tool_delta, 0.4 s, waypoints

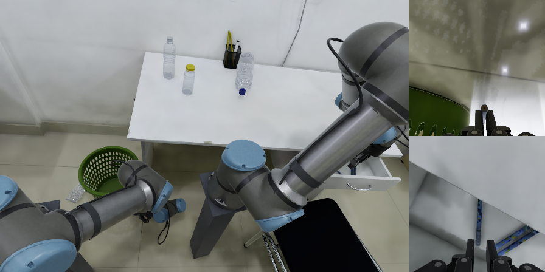R 761 779 580, -1 100 0, 88 1 48, 16. L -182 1436 574, -78 63 4, 9 17 -98, 7. Camera 1478, 11 76 64, 99 -15 0

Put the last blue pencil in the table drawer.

R500500500500500500501 L473546480520507490493
